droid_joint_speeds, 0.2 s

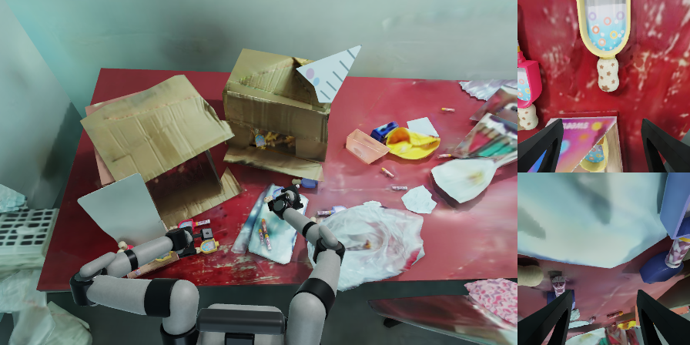R joints -53 18 -71 -64 -47 35 -65, 590 -187 82, 33 -43 -84, 92 32 20, 54. L joints -49 74 -72 -126 14 54 -31, 344 261 103, 14 1 -99, -93 -33 -13, 64. Camera -98 -38 1332, 55 2 -83, 6 -100 1

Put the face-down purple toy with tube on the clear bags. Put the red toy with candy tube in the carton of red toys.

[-0.03, 0.11, 0.10, 0.15, 0.09, -0.21, -0.14, 0.40, 0.00, -0.44, 0.19, 0.42, -0.17, -0.03, -0.26, 0.28]
